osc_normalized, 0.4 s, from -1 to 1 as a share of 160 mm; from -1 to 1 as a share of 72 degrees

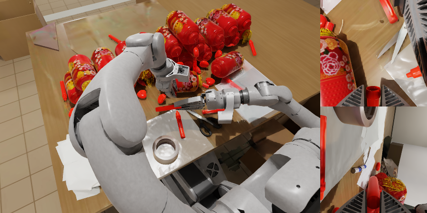R 400 -37 105, 57 79 -25, -2 32 95, 20. L 477 -76 85, 3 -36 -93, -66 69 -29, 23. Camera 55 287 749, 48 -33 -81, -56 -83 0

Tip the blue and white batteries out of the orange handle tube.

[-0.002, -0.001, 0.006, 0.001, 0.000, -0.003, 1.00, 0.000, 0.000, 0.000, 0.000, 0.000, 0.000, 1.00]
